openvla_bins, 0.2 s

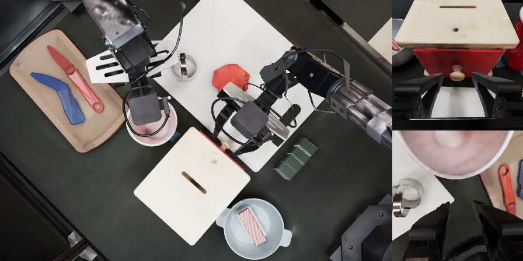R -116 -109 659, -10 10 99, -96 26 -13, 33. L 63 26 685, -53 66 52, -76 -65 5, 45. Camera 741, 0 -8 -100

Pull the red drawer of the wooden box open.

162 113 120 131 139 143 155 128 128 128 128 128 128 151
